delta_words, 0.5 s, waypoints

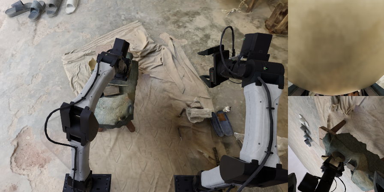R 217 517 362, -46 66 59, 20 73 -66, 89. L -101 714 464, 8 90 42, 22 -43 88, 58. Camera 1031, 0 91 41, 100 0 0

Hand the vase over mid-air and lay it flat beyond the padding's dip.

R down 1 away 1 tipaway 0 open 1 L right 1 up 4 away 4 tipaway 1 tipleft 1 open 24
